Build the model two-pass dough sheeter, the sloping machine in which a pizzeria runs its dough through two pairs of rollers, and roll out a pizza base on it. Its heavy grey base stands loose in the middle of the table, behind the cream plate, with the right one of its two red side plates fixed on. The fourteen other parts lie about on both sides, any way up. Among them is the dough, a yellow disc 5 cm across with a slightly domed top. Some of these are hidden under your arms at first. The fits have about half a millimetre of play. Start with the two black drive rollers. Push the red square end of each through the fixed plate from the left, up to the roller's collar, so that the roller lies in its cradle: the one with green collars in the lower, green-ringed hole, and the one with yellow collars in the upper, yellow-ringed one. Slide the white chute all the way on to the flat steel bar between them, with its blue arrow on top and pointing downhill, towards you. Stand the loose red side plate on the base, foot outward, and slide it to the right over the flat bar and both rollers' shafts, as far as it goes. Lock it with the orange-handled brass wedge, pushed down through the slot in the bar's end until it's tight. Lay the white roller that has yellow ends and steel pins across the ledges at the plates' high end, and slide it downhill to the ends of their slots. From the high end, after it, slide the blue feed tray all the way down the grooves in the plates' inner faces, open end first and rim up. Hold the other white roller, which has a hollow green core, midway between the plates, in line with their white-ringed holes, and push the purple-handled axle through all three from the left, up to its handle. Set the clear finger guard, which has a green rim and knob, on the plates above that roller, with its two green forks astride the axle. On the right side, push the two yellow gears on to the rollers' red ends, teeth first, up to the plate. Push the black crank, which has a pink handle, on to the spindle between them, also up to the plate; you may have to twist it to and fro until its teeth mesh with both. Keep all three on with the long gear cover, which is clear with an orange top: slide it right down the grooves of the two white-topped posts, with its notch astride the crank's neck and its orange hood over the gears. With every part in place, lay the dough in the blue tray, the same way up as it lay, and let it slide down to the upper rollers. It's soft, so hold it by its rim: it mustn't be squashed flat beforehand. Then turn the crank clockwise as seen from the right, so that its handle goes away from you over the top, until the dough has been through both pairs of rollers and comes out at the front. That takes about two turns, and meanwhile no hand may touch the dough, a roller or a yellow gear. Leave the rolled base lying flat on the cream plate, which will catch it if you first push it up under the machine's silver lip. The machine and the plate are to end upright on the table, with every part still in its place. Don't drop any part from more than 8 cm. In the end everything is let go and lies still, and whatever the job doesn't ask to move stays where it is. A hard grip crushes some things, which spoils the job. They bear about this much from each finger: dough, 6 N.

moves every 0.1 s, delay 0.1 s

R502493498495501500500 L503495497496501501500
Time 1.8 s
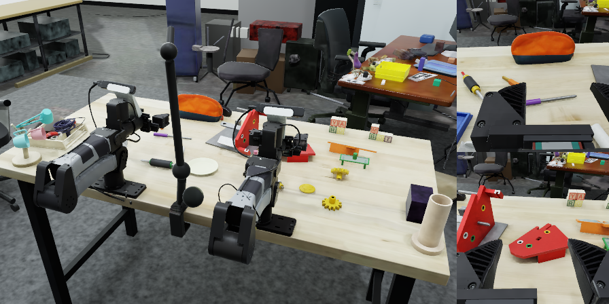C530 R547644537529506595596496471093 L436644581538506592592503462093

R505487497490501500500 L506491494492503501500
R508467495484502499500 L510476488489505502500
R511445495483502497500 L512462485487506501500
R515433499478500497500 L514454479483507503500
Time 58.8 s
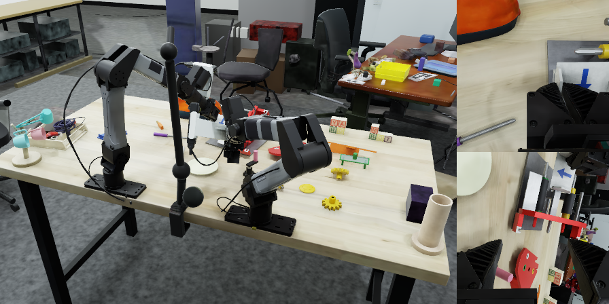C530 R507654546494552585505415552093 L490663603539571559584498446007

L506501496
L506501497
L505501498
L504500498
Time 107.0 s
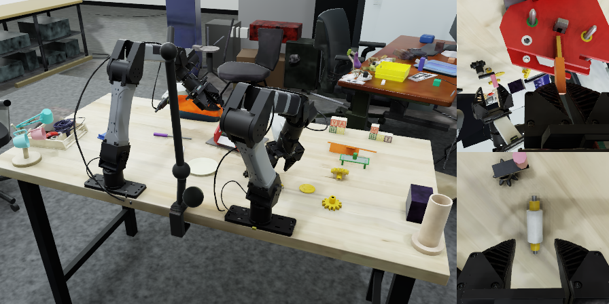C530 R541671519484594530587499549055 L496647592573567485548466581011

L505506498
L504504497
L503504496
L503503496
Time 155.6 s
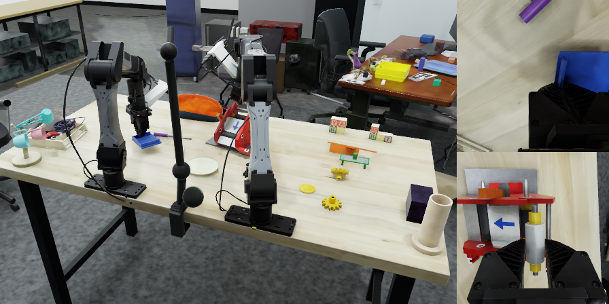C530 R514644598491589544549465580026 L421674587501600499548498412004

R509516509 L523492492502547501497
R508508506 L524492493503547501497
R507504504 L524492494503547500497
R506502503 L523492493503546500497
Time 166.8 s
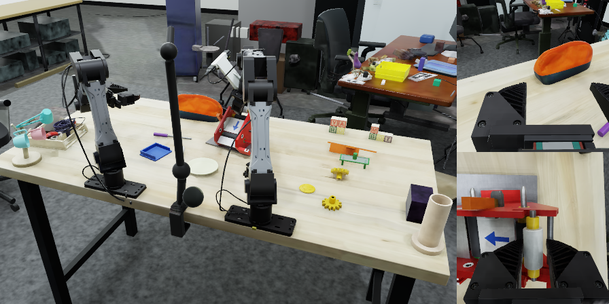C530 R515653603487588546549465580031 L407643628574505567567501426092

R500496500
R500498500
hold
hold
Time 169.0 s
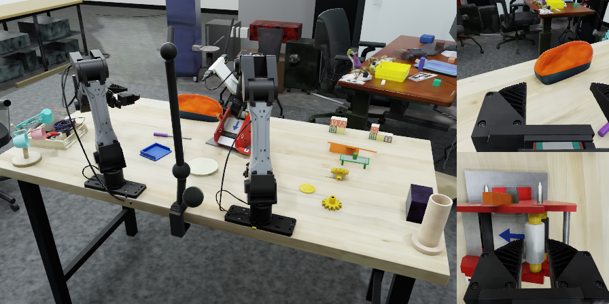C530 R513656597487587548549463579031 L407643628574505567567501426092

R493507498
R493507498
R495507498
R497505498
R497504498
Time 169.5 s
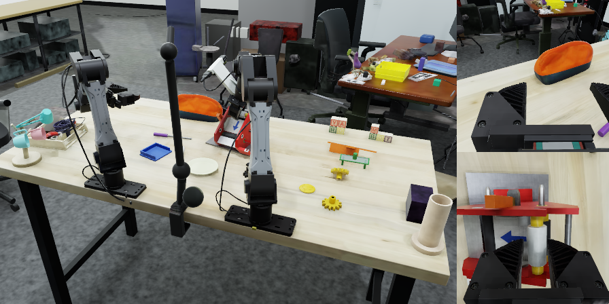C530 R512656597488587548549463579031 L407643628574505567567501426092

R497504498
R498504498
R498503498
R498503498
R498503498
R498503498
R498503498
R498503498
R498503498
R498503498
R498503498
R498503498
R498503498
R498502498
R498502498
R498502498
R498502498499499500508
R498502499499499500508
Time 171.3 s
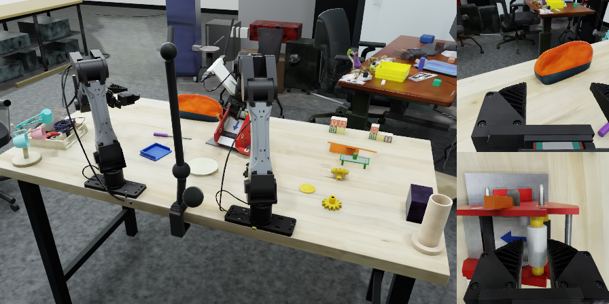C530 R512657597488587548549463579035 L407643628574505567567501426092

hold
R500498502
R500498502
R499498502
R503485500502501499500
R506473497503502499500
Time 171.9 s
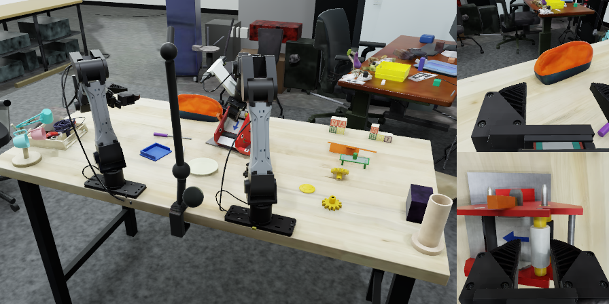C530 R512657597488587548549464579039 L407643628574505567567501426092

R494464490502501500500
R481458484502501502500
R457465482499501505500
R435477482496502508500
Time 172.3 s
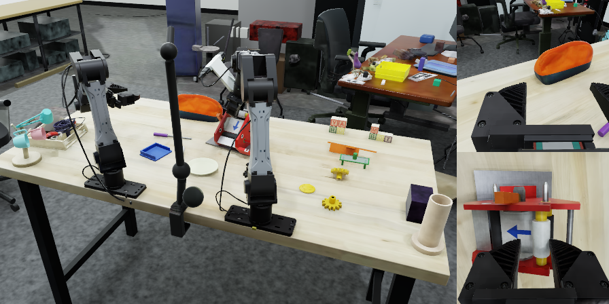C530 R506652589487590541548470582040 L407643628574505567567501426092

R430481494498504508500
R435484499498508508500
R437494499496510507523
R435501499495511507523
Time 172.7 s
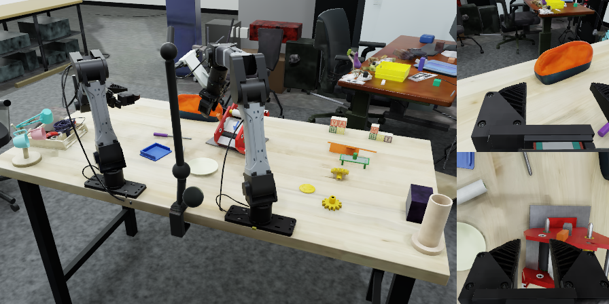C530 R479648581477591534547480586051 L407643628574505567567501426092

R435505499494511506535
R435508500495511506524
R438514502495511505519
R440520502495510504508
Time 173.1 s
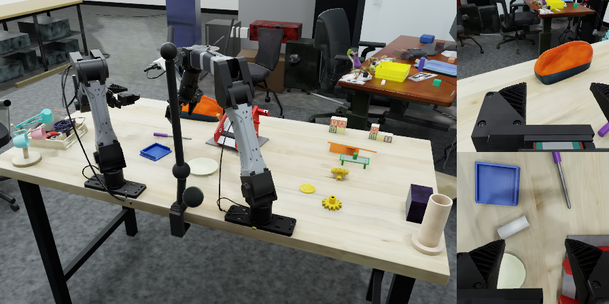C530 R454653575473593525550492586089 L407643628574505567567501426092

R447524504496510503500
R453525505497510502500
R466524509499509501500
R475522513501508501500
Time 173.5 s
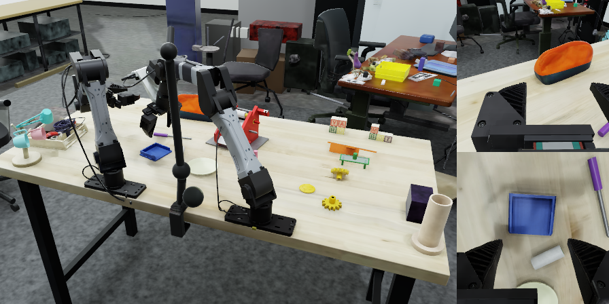C530 R435663570472594517552500585093 L407643628574505567567501426092

R487520518503507501500
R493517523505507502500
R499510522505506501500
R504509516503505499500
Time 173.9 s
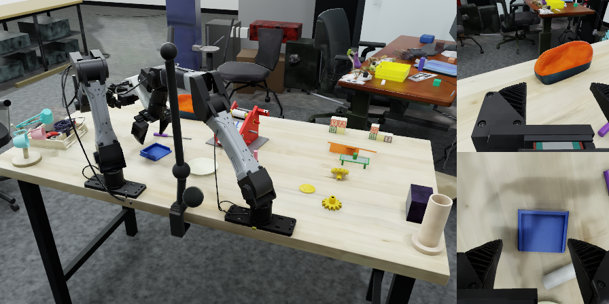C530 R430667572470594518555501584093 L407643628574505567567501426092

R506509514503504498500
R506509514503504498500
R506509515503504498500
R506507515503504498500
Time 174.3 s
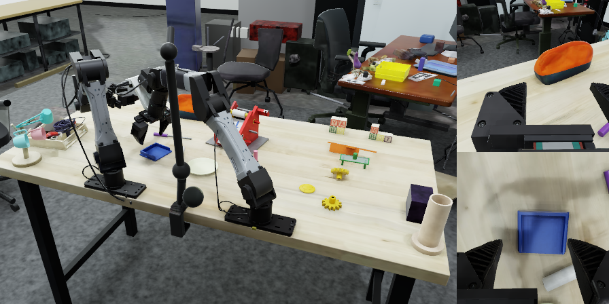C530 R430668572470594518555502583093 L407643628574505567567501426092

R507507513503504497500
R506504511502503498500
R504500509503502499500
R503497507
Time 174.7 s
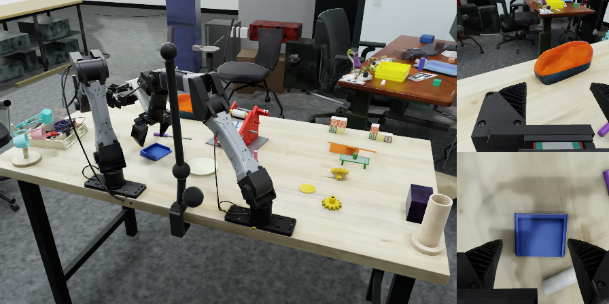C530 R430671573472594519556500583093 L407643628574505567567501426092

R503496506
R504497502
R502497501
R500497500
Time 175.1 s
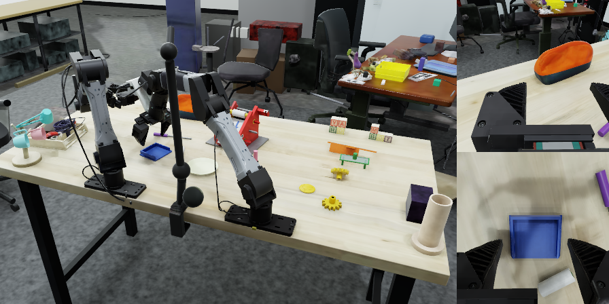C530 R431670575472594521557499582093 L407643628574505567567501426092

R500498499
R500498499
R499498499
R500497499
R500497499
R500498499
R500498499
R500498499
R500498499
R500498499
hold
R500497500
R499497500
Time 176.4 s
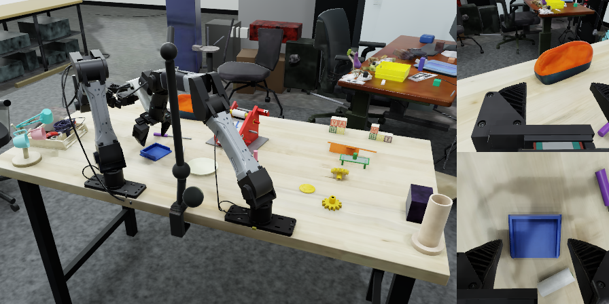C530 R431671575472594521557499582093 L407643628574505567567501426092

R499497500
R498506501500501500500
R497515502
R496524503
R496531502
R496531501
R497531500498501498500
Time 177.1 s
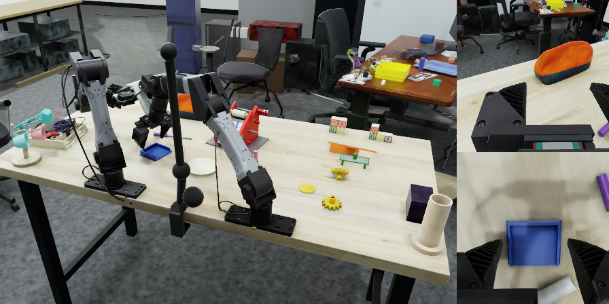C530 R430675576470593523558498582093 L407643628574505567567501426092

R498528499497501498500
R499526498497501497500
R500525497497501497500
R500525497497501497500
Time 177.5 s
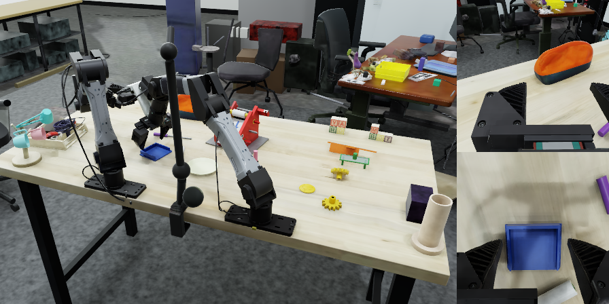C530 R429675577470592524558498581093 L407643628574505567567501426092

R501525498497501497500
R501523498497500497500
R501520498497500497500
R501514499
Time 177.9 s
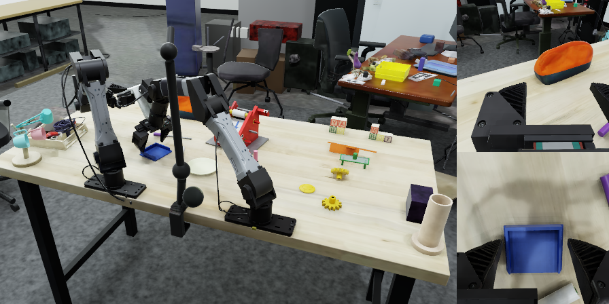C530 R430680576472593522559499581093 L407643628574505567567501426092

R500505500
R499497501
R499496501
R499496501
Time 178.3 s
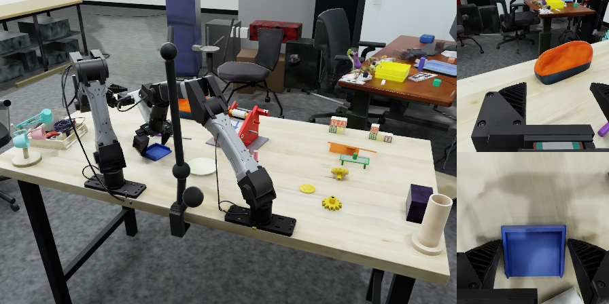C530 R430683576473594521559499581093 L407643628574505567567501426092

R499496501
R499496501
R499496501
R499496501
R499496501
R499496501
R499496501
R499496501
R499496501
R499497501
R499498500
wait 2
R499498500500500500460
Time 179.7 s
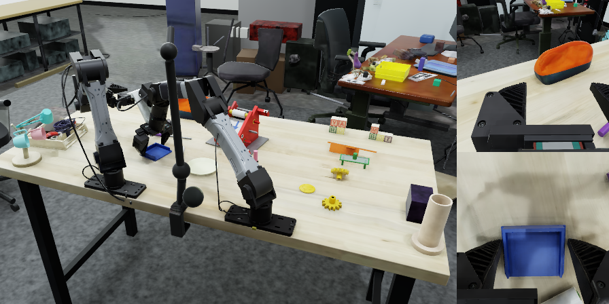C530 R430682576473594521559499581093 L407643628574505567567501426092

R499498500500500500460
R499499500500500500460
R499500500500500500460
R499500500500500500460
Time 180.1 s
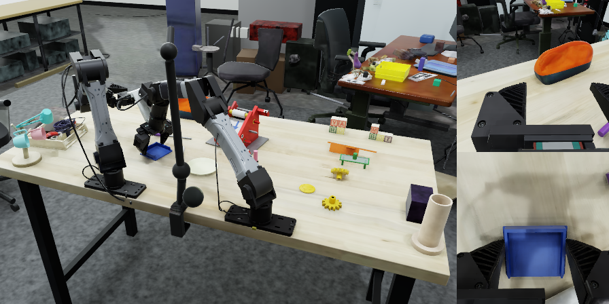C530 R430682576473594521559499581082 L407643628574505567567501426092

hold
hold
hold
hold
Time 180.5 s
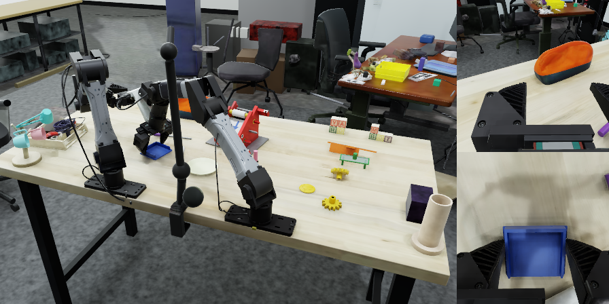C530 R430681576473594521559499581082 L407643628574505567567501426092

R500502499
R500502499
R500502499
hold
hold
R500502499
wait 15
R502482503501501501490
R504462506503503502490
R515450510505508502490
R524442517508513503490
R538429520512521503490
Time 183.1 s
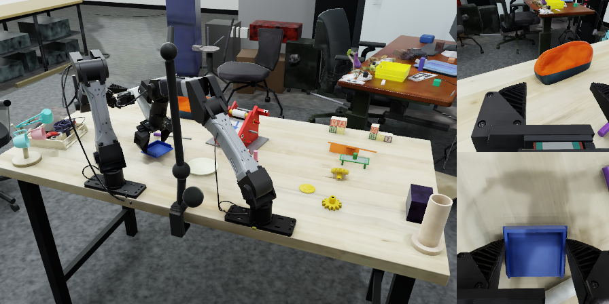C530 R432678575476595521562498579082 L407643628574505567567501426092

R549415527517527505490
R562411531519534506490
R568416532520538505490
R574426532520541505490
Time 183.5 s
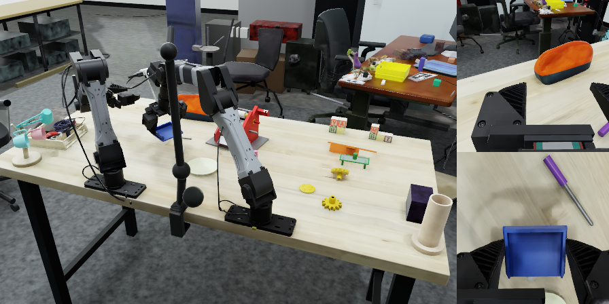C530 R447656583482590541581490557082 L407643628574505567567501426092

R577434531520543504490
R579434532521544505490
R580429534523544506490
R582436536523543506490 L512501495500503500500
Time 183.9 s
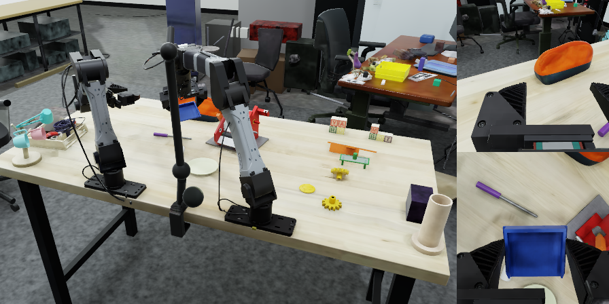C530 R468642593501581559597486518082 L407643628574505567567501426092

R583441538523542505490 L525501490500506500500
R584443541524539505490 L537504485500510500500
R584446543524536505490 L546503481501513501500
R582461544520530503490 L553500478503516501500
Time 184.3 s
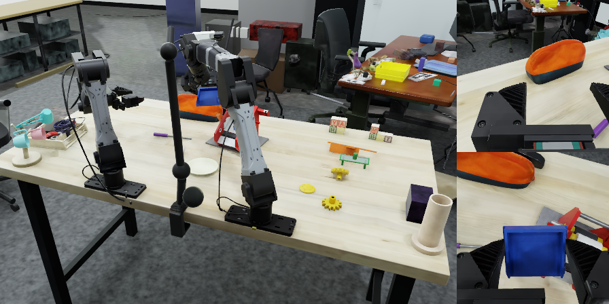C530 R491630605523569569597490477082 L416646626578506562562498421092

R579476544516526502490 L559500475504518501500
R573491539511521500490 L566504473502520500500
R567497534509517499490 L569506472501521500500
R558498522508512499490 L570505472502521500500
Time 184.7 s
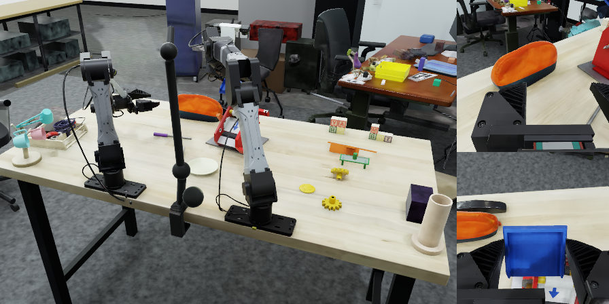C530 R514629619538561569589496454082 L436648619589506545545498411092

R552498512506508499490 L569505472503521500500
R538505500503504499490 L566508472501520500500
R527512491 L564513473498520500500
R512502488 L557513476498517500500
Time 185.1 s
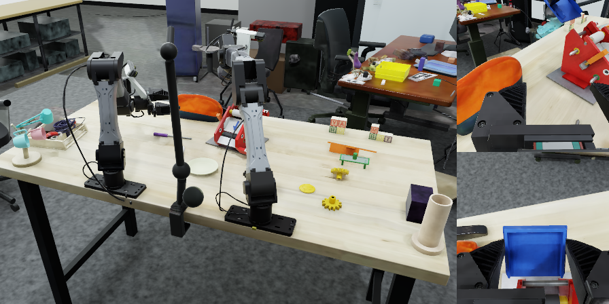C530 R527638623544560567585497447082 L459649611597505523523501403092

R504487488504499500490 L551510480499516500500
R502475491506499500490 L542505486501513500500
R502472492507499500490 L536503490502511500500
R504474493506500500490 L529503492501508500500
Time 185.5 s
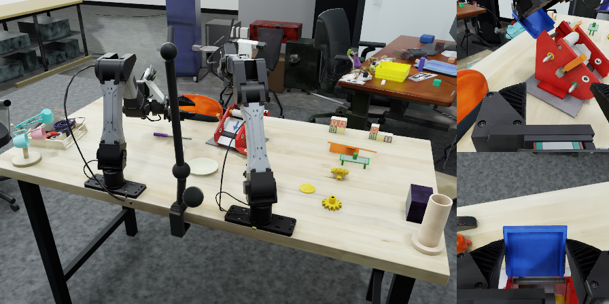C530 R527642622543560567585497448082 L474652604600505507507500400092

R504476492505500500490 L524503494501506500500
R503476493505500500490 L515502498501503500500
R503474494505500500490 L508500501
R503474494505500500490 L503499502
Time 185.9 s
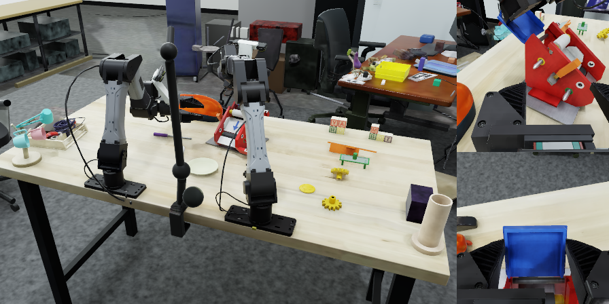C530 R527643621543560567585497448082 L480653602600505501501499400092

R503474495505500500490 L503499502
R503474494505500500490 L503499502
R503476495504500500490 L503499502
R503483497503500499490 L502500502
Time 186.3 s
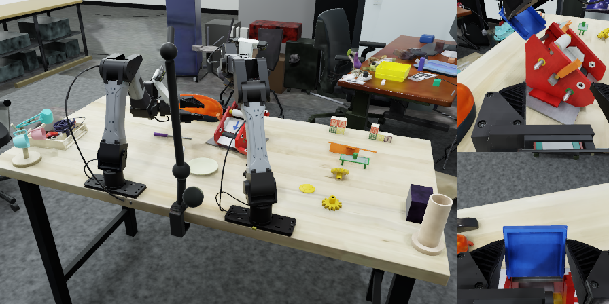C530 R527638620543558569585499448082 L480652602600505502502500400092

R502493499
R502501501
R502504501
R502504501
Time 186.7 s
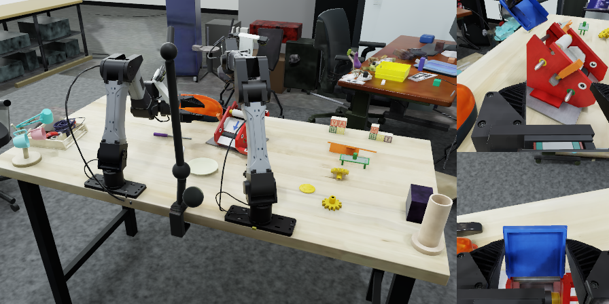C530 R528635620543557570585499448082 L480653602600505502502501400092

R502504501
R501504501
R501504501
R501504501
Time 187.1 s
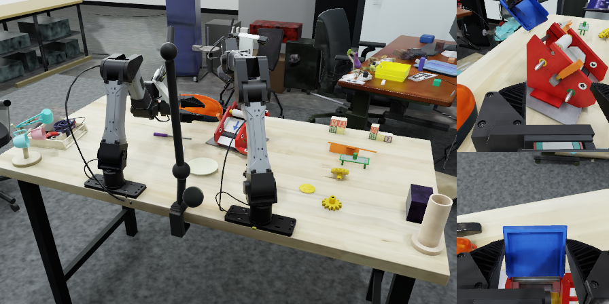C530 R528635620543557570585499448082 L480653603600505502502501400092

R501504501
R500504501
R500504501
R500504501
R500504501
R499504501
R499503501
R500503501
R500503501
R500503501
R500501500
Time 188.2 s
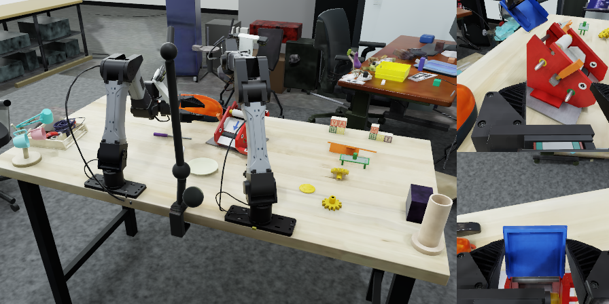C530 R528636620544557570585498448082 L480653603600505502502501400092

hold
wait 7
R499501499
R499503499
R499505498
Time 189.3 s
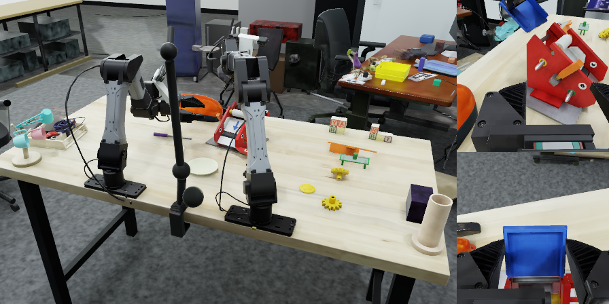C530 R528636620544557570585499448082 L480653603600505502502501400092

R499506497
R499505496
R499504496
R499504495
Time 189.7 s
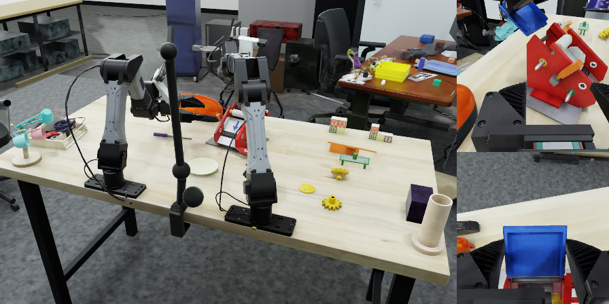C530 R528639620544557569585498448082 L480653603600505502502501400092

R498501495
R498498496
R498493497
R498492497
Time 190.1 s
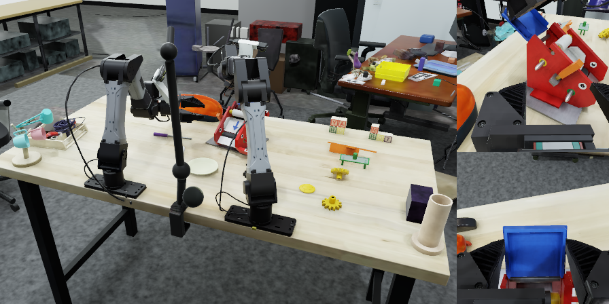C530 R528641619544558569585497448082 L480653603600505502502501400092

R498492497
R498493497
R498493497
R498492497
R497492497
R497493498
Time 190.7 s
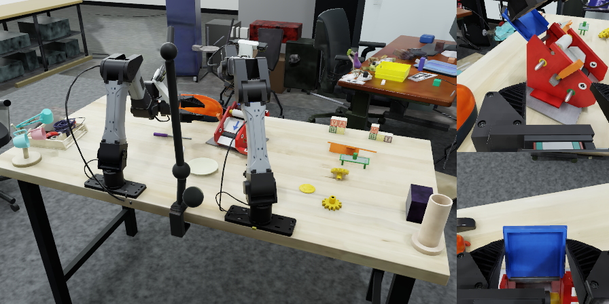C530 R528641619544557569585497447082 L480653603600505502502501400092

R498494499
R500497500
R502499500
R502499500
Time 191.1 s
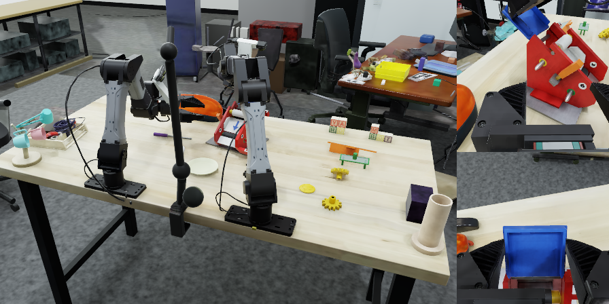C530 R527639618544557570585498448082 L480653603600505502502501400092

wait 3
R500502499
R499504499499500500490
R499507498
R499509497498500500490
R498511496497500500490
R498514496496499499490
R497514497496499499490
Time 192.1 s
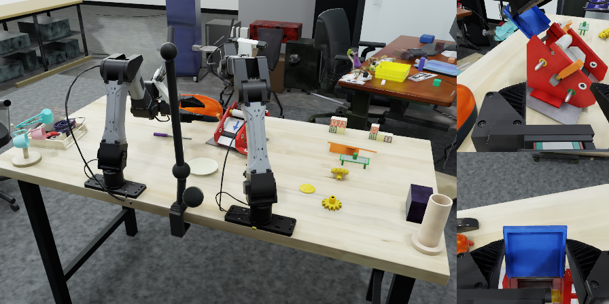C530 R527639618544557570585499447082 L480653603600505502502501400092

R498515497496499499490
R498516497496499499490
R498516497496499499490
R497517497496499499490
R498517497496499499490
R498518497496499499490
R498518498496499499490
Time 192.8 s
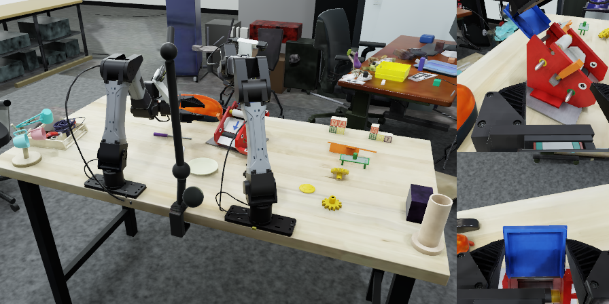C530 R527639618544556570585499447082 L480653603600505502502501400092

R497519498496499499490
R498520498496499499490
R498520498495499499490
R497521498495499499490
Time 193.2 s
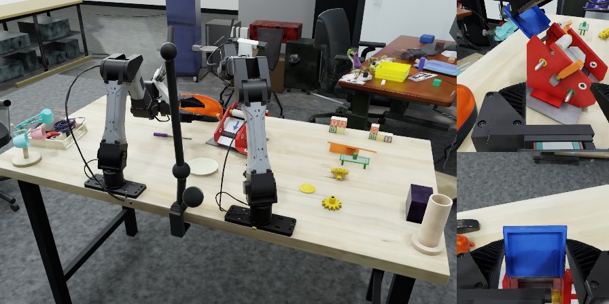C530 R527639618544556570585500447082 L480653603600505502502501400092

R497521498495499499490
R497522498495499499490
R497522498495499499490
R497522498495499499490
R497521498495499499490
R497521498495499499490
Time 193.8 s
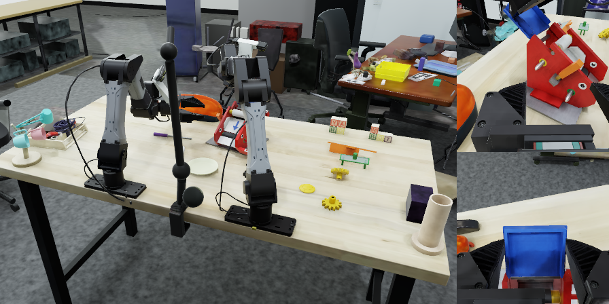C530 R527639618544555571585500447082 L480653603600505502502501400092

R497521498495499499490
R496520498495499499490
R497514499496499499490
R501510501
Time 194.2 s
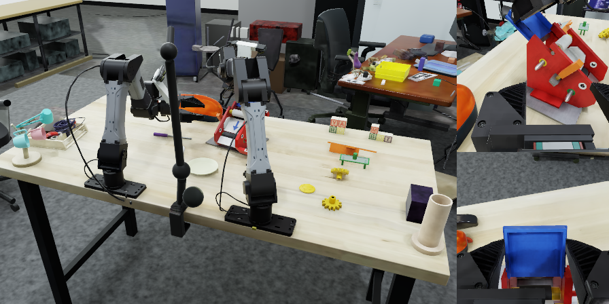C530 R526642617544557570585498448082 L480653603600505502502501400092

R501510502
R501509502
R501509502
R501506501499500500509
R500503500
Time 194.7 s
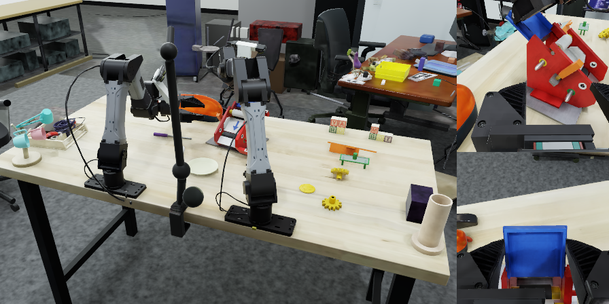C530 R526642617544557569585498448082 L480653603600505502502501400092

R500500499500501501500
R499499499
R499501498
R498502498
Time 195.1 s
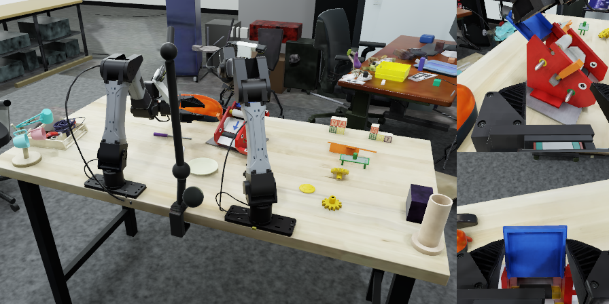C530 R526642617544557569585499447083 L480653603600505502502501400092

R498503497
R497504496
R496506494
R495505493
